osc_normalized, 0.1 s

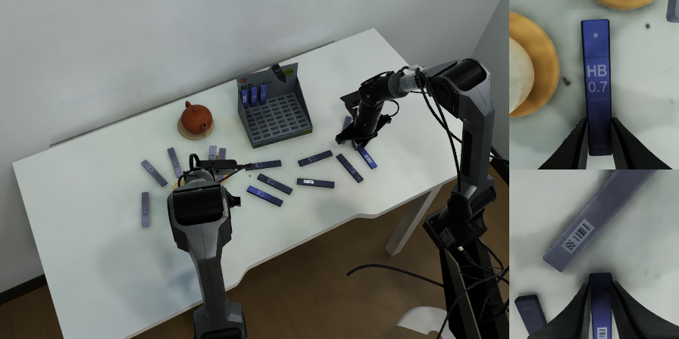R 326 -260 12, 0 0 -100, -2 -100 0, 17. L 322 198 13, 17 -8 -98, -42 -91 0, 17. Camera -250 365 1123, 48 -25 -84, -46 -89 0

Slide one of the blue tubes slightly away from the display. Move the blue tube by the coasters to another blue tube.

[0.000, -0.005, 0.041, 0.000, 0.002, 0.018, 0.95, -0.053, 0.000, 0.060, 0.006, -0.005, -0.020, 0.94]
